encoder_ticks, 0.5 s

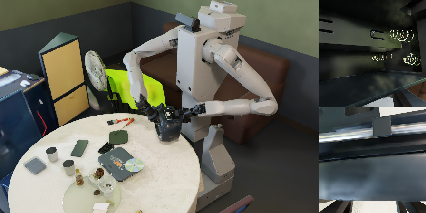R joints -57 -37 92 101 -3 1 85, 335 -29 146, -58 7 -81, 38 90 -20, 52. L joints -38 37 -26 -131 52 36 -8, 201 29 131, 33 -69 -64, -35 -72 59, 51. Camera 1220 1334 1364, -46 -69 -56, -83 55 0
1396,1626,3098,3193,2010,2059,3016,52,1615,2474,1756,553,2645,2459,1957,51

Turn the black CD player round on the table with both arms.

1415,1624,3082,3225,1970,2036,3023,52,1637,2482,1769,536,2657,2448,1968,52
